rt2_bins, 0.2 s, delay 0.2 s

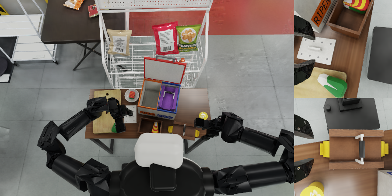R 280 -301 65, 4 17 -99, 98 -19 0, 47. L 397 173 105, 9 -18 -98, -16 97 -19, 49. Camera 9 43 1347, 38 0 -93, -3 -100 -1

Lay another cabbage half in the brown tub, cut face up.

0 128 128 128 128 128 128 126 135 151 128 132 130 138 105
